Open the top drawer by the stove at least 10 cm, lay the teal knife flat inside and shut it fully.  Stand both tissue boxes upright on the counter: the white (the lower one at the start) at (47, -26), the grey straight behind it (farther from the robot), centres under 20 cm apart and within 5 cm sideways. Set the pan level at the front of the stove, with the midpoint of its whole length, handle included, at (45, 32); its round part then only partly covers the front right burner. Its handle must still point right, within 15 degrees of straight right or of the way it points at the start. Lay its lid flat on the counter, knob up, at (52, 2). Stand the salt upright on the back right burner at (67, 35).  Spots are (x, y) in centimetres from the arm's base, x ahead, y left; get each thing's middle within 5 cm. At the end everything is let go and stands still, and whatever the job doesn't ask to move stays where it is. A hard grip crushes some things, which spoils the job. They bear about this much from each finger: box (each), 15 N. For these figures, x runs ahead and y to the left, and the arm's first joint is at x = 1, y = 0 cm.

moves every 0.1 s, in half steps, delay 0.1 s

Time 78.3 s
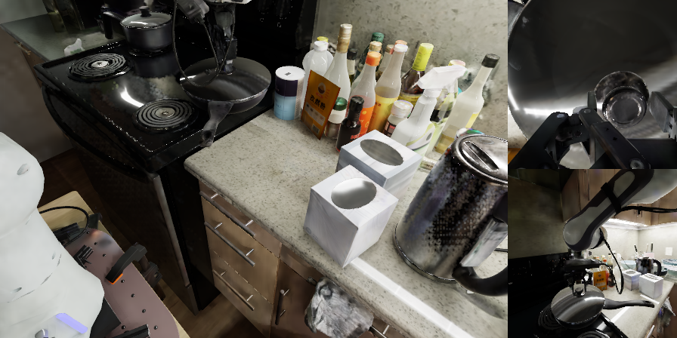C543 R478595456500600503457497590051e436486350

R502472500500500500460
R500438500494500499460
R500430500494500499460
R500424500492500499460
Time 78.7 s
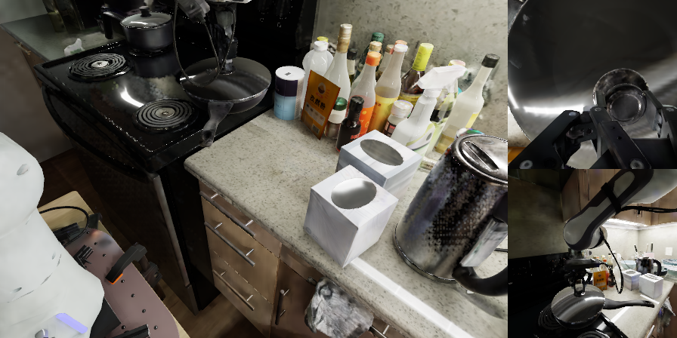C543 R478593456499600502457498590041e436485350

R500436502
R498452500
R500464500
R500470498
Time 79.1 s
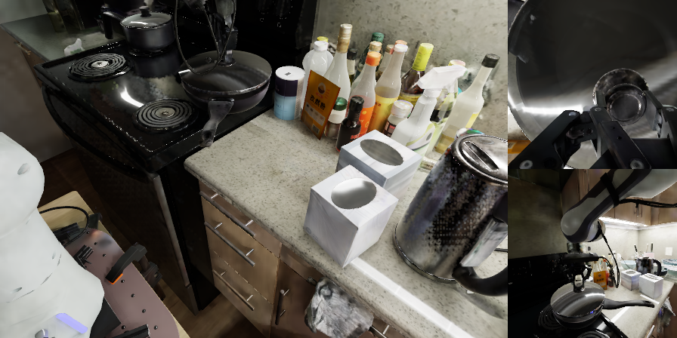C543 R478588457499600501457499590041e436485350

R500470500
R500470500
R500472500
R500480500
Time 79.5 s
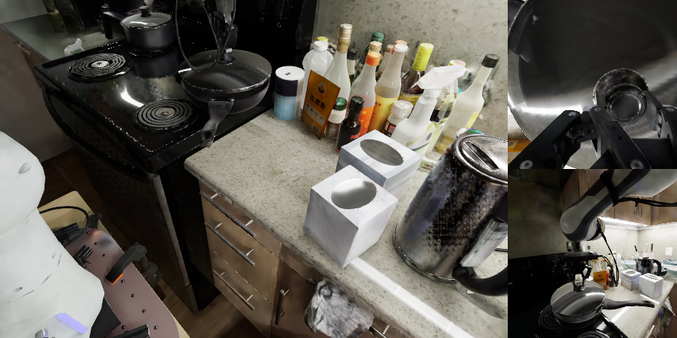C543 R478587457499600500457500590041e435485350

R500488498
hold
hold
R500506498
